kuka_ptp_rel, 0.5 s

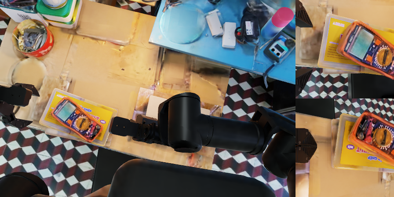R joints -38 -21 80 -121 -54 76 -15, 185 114 94, 2 42 -91, 100 -5 0, 0. L joints 60 55 43 -120 -17 2 -77, 196 449 150, -1 -14 -99, -100 2 1, 86. Camera 153 40 921, 18 3 -98, 16 -99 0

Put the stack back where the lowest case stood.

R: PTP_REL {A1 -2.37, A2 1.16, A3 2.10, A4 1.94, A5 -4.10, A6 -2.00, A7 -3.07}
L: PTP_REL {A1 -0.10, A2 0.38, A3 -0.17, A4 1.91, A5 0.18, A6 -1.50, A7 0.61}
L: GRIP(86.9)
